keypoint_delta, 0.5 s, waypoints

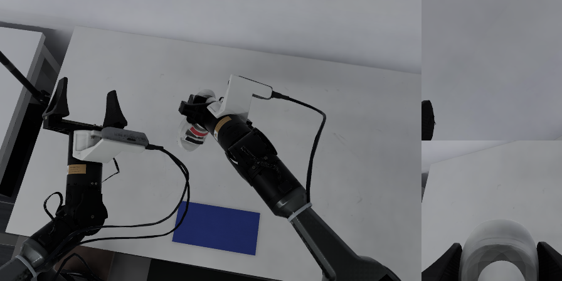R -14 688 321, -34 65 68, 86 50 -4, 48. L -220 608 307, -2 -13 99, 68 73 11, 88. Camera 930, 0 94 34, 100 0 0

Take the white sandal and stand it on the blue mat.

R482547473543563455473506471 L444494503441491508453502476
